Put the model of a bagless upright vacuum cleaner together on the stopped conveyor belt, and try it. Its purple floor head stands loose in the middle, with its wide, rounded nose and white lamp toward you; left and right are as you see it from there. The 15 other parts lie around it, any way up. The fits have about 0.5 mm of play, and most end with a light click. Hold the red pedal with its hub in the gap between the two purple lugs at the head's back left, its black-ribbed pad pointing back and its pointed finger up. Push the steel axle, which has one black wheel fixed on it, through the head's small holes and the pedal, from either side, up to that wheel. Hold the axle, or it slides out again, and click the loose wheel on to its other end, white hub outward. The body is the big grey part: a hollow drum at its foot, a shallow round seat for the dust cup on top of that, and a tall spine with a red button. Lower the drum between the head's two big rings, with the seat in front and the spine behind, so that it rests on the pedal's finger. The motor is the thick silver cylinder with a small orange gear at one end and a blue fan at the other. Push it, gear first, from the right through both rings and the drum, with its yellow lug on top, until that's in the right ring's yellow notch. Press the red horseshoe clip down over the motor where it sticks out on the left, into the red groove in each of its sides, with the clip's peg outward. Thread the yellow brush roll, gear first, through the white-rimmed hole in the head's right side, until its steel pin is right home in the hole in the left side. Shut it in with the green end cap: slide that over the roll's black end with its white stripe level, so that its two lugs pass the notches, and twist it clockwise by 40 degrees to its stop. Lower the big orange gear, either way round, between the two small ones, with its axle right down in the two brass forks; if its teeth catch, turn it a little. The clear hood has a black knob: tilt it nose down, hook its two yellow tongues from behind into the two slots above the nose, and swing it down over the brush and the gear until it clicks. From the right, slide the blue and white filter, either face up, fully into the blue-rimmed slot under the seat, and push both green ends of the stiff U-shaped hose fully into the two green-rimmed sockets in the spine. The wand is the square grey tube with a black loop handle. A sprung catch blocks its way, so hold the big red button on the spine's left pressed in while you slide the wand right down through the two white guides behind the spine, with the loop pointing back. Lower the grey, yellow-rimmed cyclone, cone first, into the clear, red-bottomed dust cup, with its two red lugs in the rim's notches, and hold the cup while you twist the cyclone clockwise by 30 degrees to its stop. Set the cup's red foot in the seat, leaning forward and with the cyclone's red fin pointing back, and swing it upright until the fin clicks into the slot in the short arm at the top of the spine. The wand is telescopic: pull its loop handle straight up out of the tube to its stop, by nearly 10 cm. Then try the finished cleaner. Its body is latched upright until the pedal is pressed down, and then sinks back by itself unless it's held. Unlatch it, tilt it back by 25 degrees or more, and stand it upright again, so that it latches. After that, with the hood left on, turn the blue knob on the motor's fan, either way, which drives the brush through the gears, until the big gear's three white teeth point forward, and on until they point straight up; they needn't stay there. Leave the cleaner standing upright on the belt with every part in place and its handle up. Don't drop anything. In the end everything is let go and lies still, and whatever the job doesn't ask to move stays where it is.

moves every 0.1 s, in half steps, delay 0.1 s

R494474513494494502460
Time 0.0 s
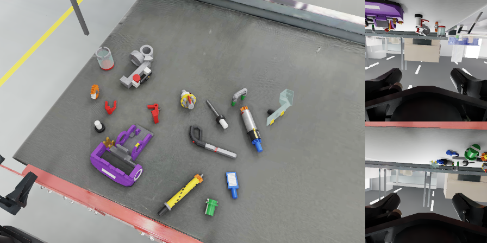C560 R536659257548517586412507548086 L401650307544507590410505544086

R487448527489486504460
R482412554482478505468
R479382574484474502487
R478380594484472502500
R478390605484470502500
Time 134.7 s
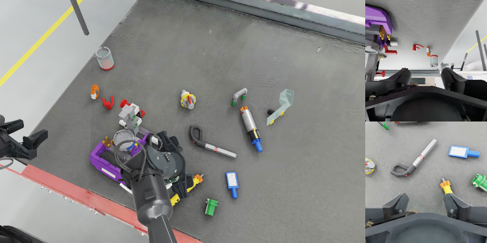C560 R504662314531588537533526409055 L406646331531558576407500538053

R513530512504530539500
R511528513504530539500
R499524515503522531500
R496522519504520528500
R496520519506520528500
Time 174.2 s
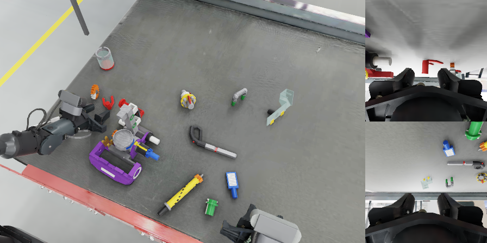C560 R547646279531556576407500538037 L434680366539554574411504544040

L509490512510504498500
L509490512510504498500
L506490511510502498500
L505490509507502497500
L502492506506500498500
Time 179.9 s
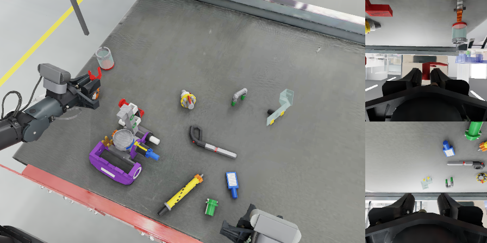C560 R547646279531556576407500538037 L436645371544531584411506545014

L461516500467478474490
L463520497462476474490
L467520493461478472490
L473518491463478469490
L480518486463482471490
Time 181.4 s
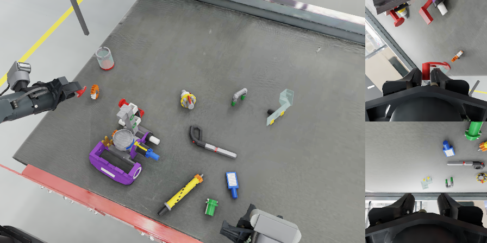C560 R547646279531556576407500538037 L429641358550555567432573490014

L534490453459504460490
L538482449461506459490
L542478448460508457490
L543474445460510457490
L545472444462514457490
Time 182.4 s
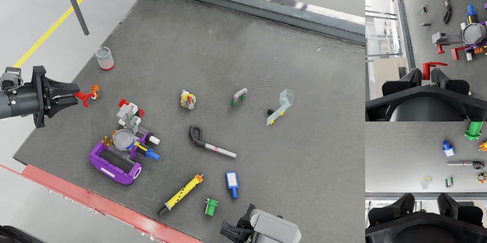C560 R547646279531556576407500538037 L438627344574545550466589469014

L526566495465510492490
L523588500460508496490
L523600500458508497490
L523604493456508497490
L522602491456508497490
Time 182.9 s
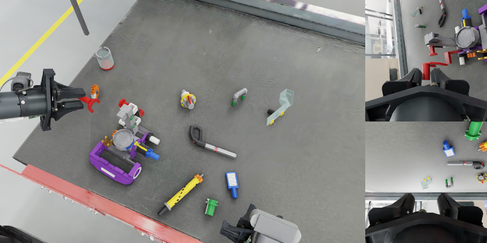C560 R547646279531556576407500538037 L439637346574552544466584458014

L521600488456508497490
L520596484458506497490
L518580480464506495490
L522570479467506493490
L526560479471506492490
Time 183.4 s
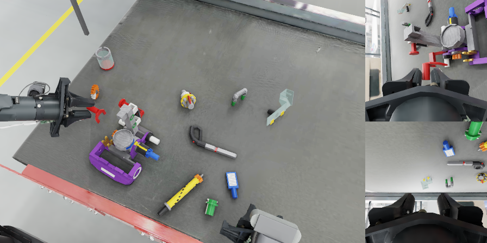C560 R547646279531556576407500538037 L439650348571559537463577447014

L528554479471508492490
L529550476474510493490
L529542474476510492490
L531536475479510491490
L532534477479508491490
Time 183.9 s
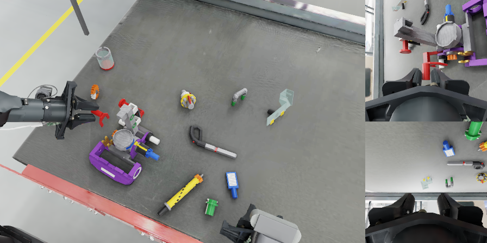C560 R547646279531556576407500538037 L440655349571561535463574444014

L534534476481508490490
L536534476479508491490
L533530475481510490490
L528528472479510491490
L524522472482510492490
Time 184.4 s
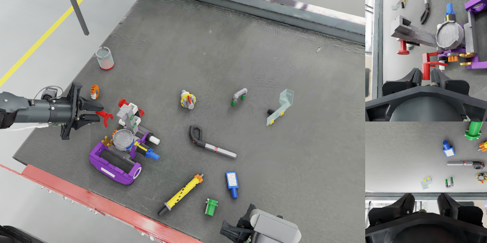C560 R547646279531556576407500538037 L443657350571561535464574443014

L523520470482510492490
L521520471482510492490
L521520471481510490490
L520516473484510491490
L516512475487508494490
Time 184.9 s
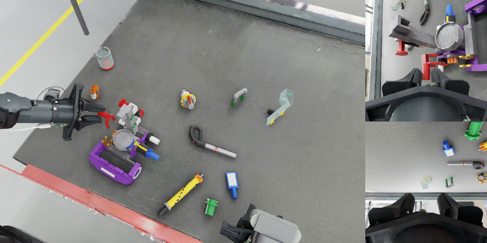C560 R547646279531556576407500538037 L444659349572561532465572440014

L510506481492506497490
L504504488495504498490
L502502493
hold
hold
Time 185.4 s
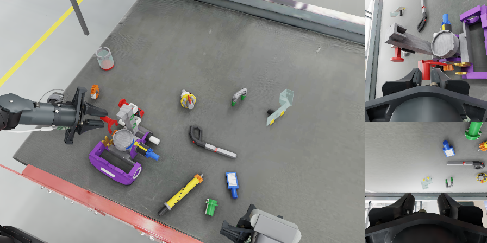C560 R547646279531556576407500538037 L446660346574561528465571439014

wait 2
L502502499
L507504495
L509508495
L511510496502502499490
L506506500
L503504503
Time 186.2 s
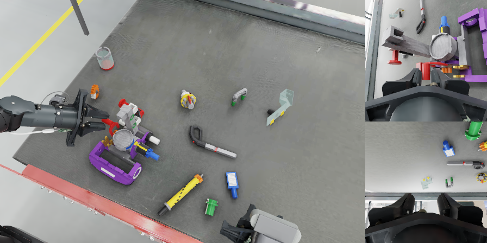C560 R547646279531556576407500538037 L447661345575561526464571439014

hold
hold
hold
hold
hold
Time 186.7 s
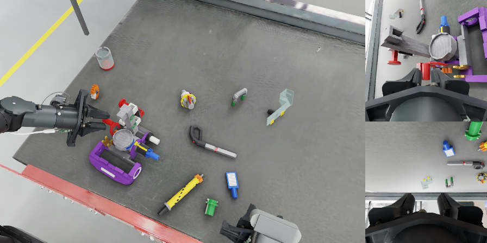C560 R547646279531556576407500538037 L447661345575560527464571439014

hold
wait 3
L500504500
L502508499
L502512499
L502514499
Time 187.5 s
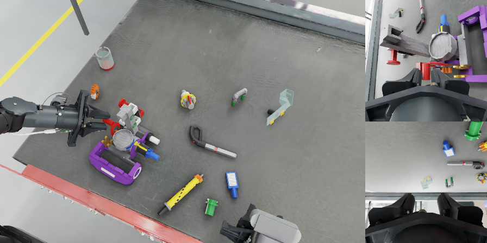C560 R547646279531556576407500538037 L447662345575561527464571439014

L502512499
L504510499
L503510497
L505510496
L503508497
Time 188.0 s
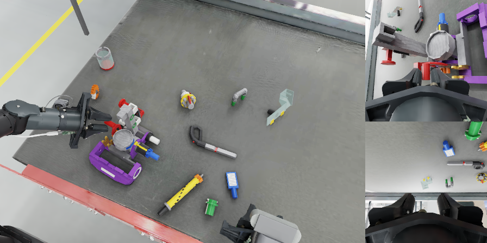C560 R547646279531556576407500538037 L448665345575561527465571439014

L503502497
L501500497
hold
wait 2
L501506497
L503512497
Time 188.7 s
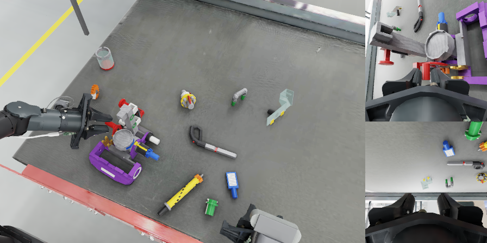C560 R547646279531556576407500538037 L448665345575561528465571440014

L503514497
L501520497
L500500500500500500490
hold
hold
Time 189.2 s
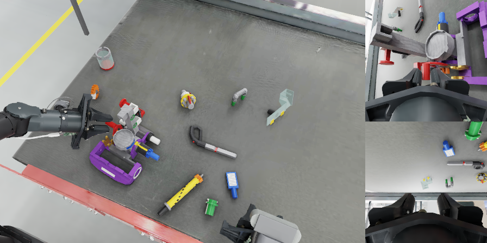C560 R547646279531556576407500538037 L448665345575559528465573441014

hold
L498506501
L498512501497502503490
L496516501496504506490
L496518500494504507490
L495518498494504507490
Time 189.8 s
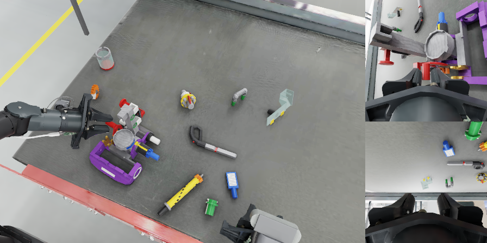C560 R547646279531556576407500538037 L448665345575560527464572440014

L492518497496502506490
L492514495
L491514493
L491514493
L491514493
L493514494
L498514494
L497514499
L496512501
L494512500
L491512499
L492512497
L495512493
L498512494
L499512496
L497512497
L495512498
L495512498
L495512498
L497512497
L497512497
L497512497
L497512497
L501508497498500501490
L506504498499500498490
L506504500
L506510498
L506516498
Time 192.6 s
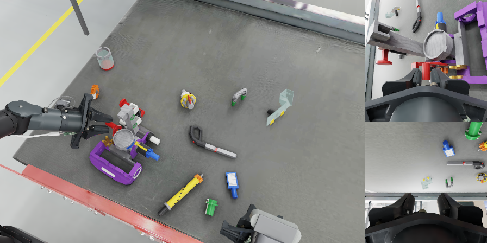C560 R547646279531556576407500538037 L448666345575561526463571440014

L506518498
L500500500
hold
hold
hold
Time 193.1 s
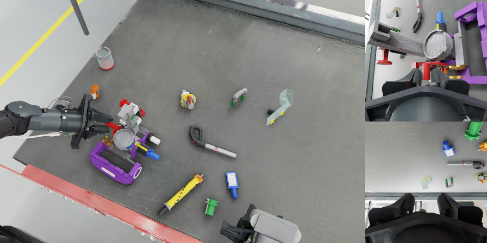C560 R547646279531556576407500538037 L448666345575561526464571440014

hold
L500506500
L500510500
L500514500499502503490
L501518502
L499516498
L499516496
L496516495
L495516493
L495516493
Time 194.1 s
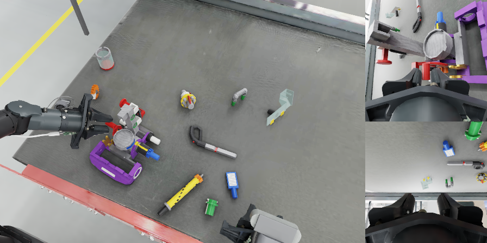C560 R547646279531556576407500538037 L448666345575561526463571440014

L497514493
L503512492
L508510493
L507510495
L506510498
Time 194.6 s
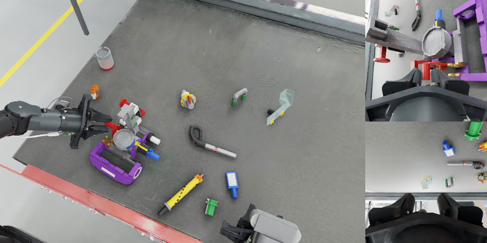C560 R547646279531556576407500538037 L447667346574561527463571440014

L503510497
L500510496
L502508493
L503508490
L503508492
L504508494
L504508494
L504508494
L504508494
L504508494
L504508494
L504508494
L504508494
L504508494
L509508495499502498490
L515506494500500494490
L515512494
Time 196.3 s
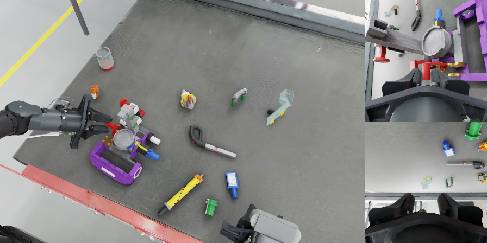C560 R547646279531556576407500538037 L447667346575561527463571440014

L500500500500500500490
L500500500
hold
hold
hold
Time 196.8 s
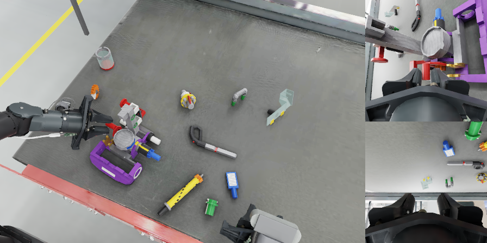C560 R547646279531556576407500538037 L447668346575561527464571440014

L506500498501500497490
L512502498
L511502496500500496490
L511508496
L500500500500500500490
hold
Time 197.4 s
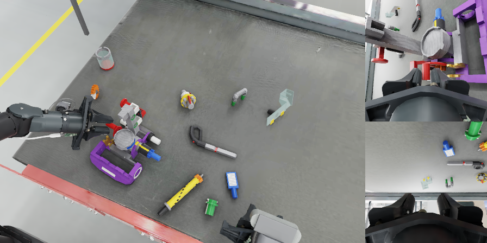C560 R547646279531556576407500538037 L448668345575560527464572441014

hold
hold
hold
L503496501
L503490501499500498490
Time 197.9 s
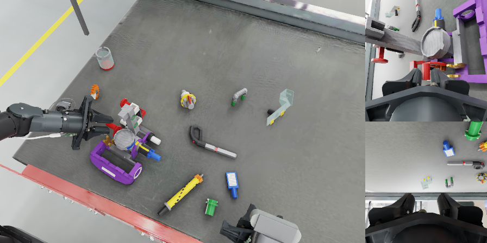C560 R547646279531556576407500538037 L448668345575560527464572440014

L504486500
L506482500
L506482500
L506484500
L506484500
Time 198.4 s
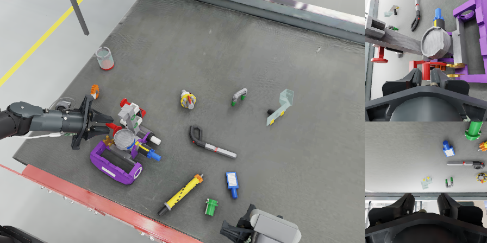C560 R547646279531556576407500538037 L448668345574562526463571439014

L506484500
L506484500
L504484500
L504484500
L504486500
L504486500
L504486500
L504488500
L504488500
L503490501
L503494501
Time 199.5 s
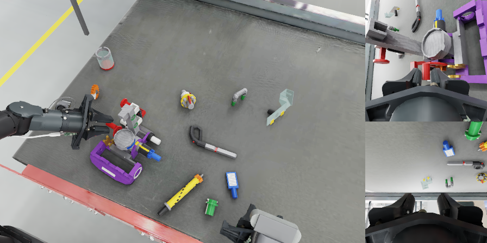C560 R547646279531556576407500538037 L448667345575561526463571440014

hold
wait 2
L501504502
L503506501
L503506501
L503506501
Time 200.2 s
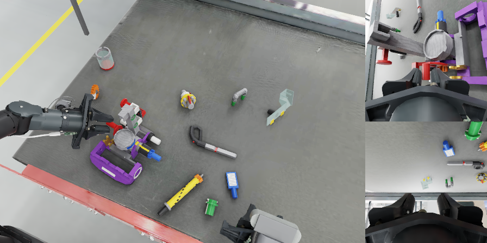C560 R547646279531556576407500538037 L448666345575560527464571440014

L502508499
L502508499
L501508497
L501508497
L499508498
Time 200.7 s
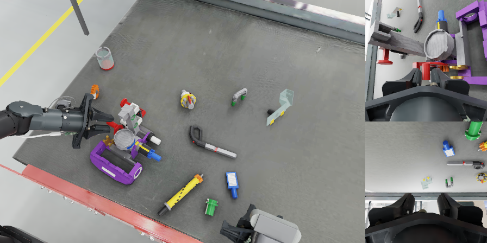C560 R547646279531556576407500538037 L449666346575560527464572440014

L499506498
L499506498
L499506498
L499506498
L499506498
L499508498
L500510496
L500510496
L499510496
L499510496
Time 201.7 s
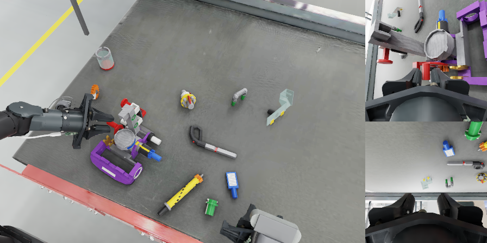C560 R547646279531556576407500538037 L449666346576559527465572440014

L499510496
L499510496
L499510496
L499510496
L499510496
L499510496
L499510496
L499510496499504503490
L500512496
L500512496
L500512496
L499512496
L499510496
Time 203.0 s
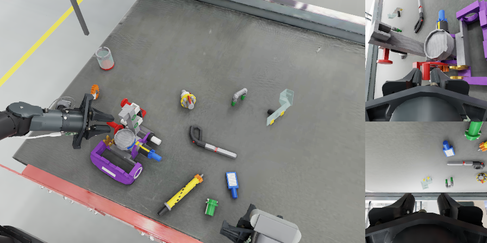C560 R547646279531556576407500538037 L449666346576559527465572441014

L499512496
L499512496
L499510496
L499510496
L499512496
L499512496
L500512496
L500514496
L500520496
L500526496
L499526496
L498530494
L499526496
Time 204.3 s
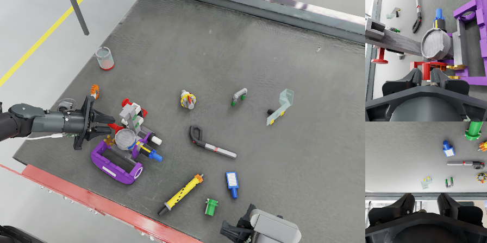C560 R547646279531556576407500538037 L449668345576559527465572441014

L499524496
L497528497
L496530495
L496532495
L500500500500500500490
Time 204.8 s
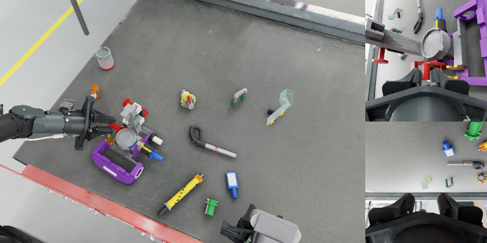C560 R547646279531556576407500538037 L450668345577558528466574442014

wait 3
L500506500
L501510502498502505490
L501514502497504508490
L501516504495504508490
L500518504495504508490
L497522503495504510490
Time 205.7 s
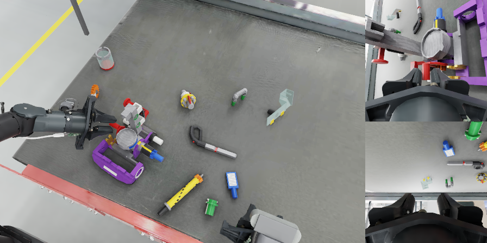C560 R547646279531556576407500538037 L450668346577559526464573442014

L496522500497502508490
L492522495497502508490
L490522491498502507490
L488522490498502507490
L488522490498502507490
L488522490498502507490
L490522491497502508490
L495522491497502508490
L495522493498502507490
L497522493498502507490
L498522494498502507490
L497522497498502507490
L496522500498502507490
L496522501498502507490
L494522502498502507490
L492522501498502507490
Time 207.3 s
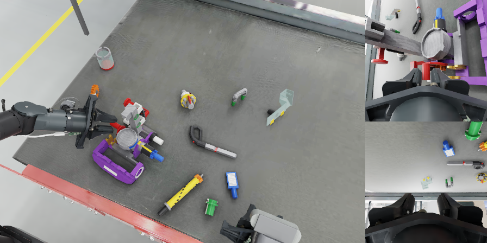C560 R547646279531556576407500538037 L450668346576560525463572441014

L489522500497502508490
L487522499496502506490
L488522496496502506490
L490522491498502505490
L491522493498502505490
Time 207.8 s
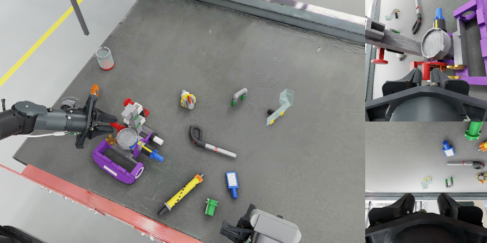C560 R547646279531556576407500538037 L450668346576560525463572441014

L492522497498502507490
L492522497498502507490
L492522497498500505490
L492522497498500505490
L492522495498502507490
L492522495497502508490
L492522497497500508490
L492522497496500506490
L492522497498502507490
L494514496498502505490
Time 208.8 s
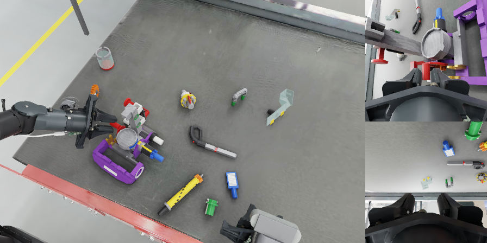C560 R547646279531556576407500538037 L450668346576560525463572441014

L495508498
L497502499499500503490
L500496500
L497492499
L497486499
L497488499
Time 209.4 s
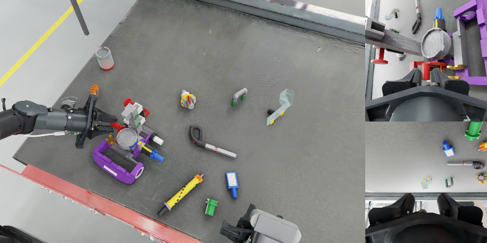C560 R547646279531556576407500538037 L451668346576561525462571441014

L497488499
L497488499
L497488499
L497488499
L497488499
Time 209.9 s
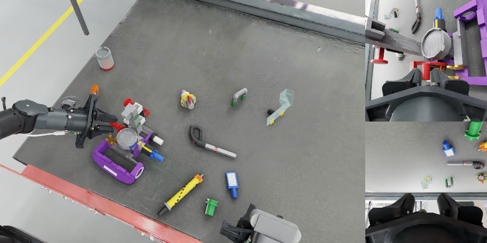C560 R547646279531556576407500538037 L451668346575561525462571440014

L497490499
L498490501
L498492501
L498494501
L499494503
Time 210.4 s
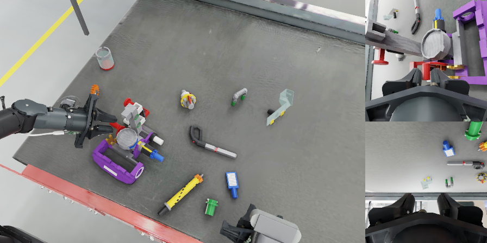C560 R547646279531556576407500538037 L450667346575562524461571441014

L499496503
L499496503
hold
hold
hold
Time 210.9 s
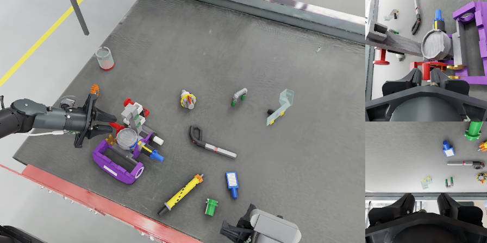C560 R547646279531556576407500538037 L450667346575561524461571441014

hold
L501504504
L501508504501500497490
L501508504
L501508504
L501512502
L500512500
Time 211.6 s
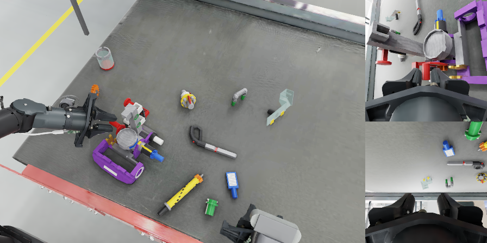C560 R547646279531556576407500538037 L451666346576560525462572442014

L500512500
L498512501
L498512501
L499510498
L500506500
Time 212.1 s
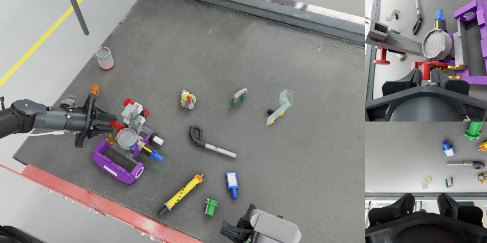C560 R547646279531556576407500538037 L450667346576560524462572441014

L500506500
L500504500
L500504500
L500504500
L500504500
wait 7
L499508498
L499514498
L499518498
L499522498
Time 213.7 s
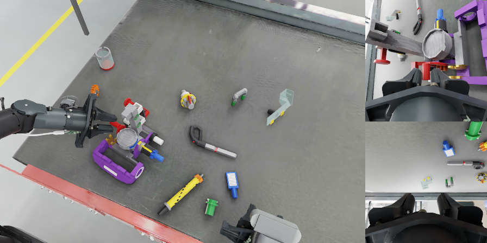C560 R547646279531556576407500538037 L451667346577559525463572442014

L499528498499502503490
L499530496
L497534497
L500500500500500500490
L500500500
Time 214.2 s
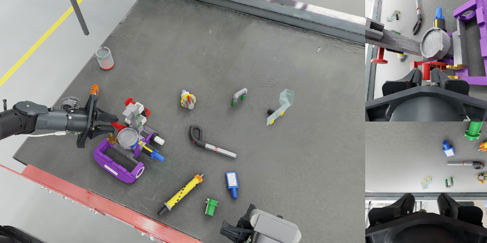C560 R547646279531556576407500538037 L451668347577558525463573442014

L499502498
hold
L499498498500502504490
L501492497500504504490
L501488497
L499486498
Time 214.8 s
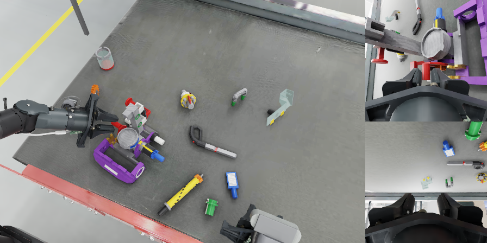C560 R547646279531556576407500538037 L451668347577560524462572442014

L499486498
L499486498
L499486498
L499488498
L499488498
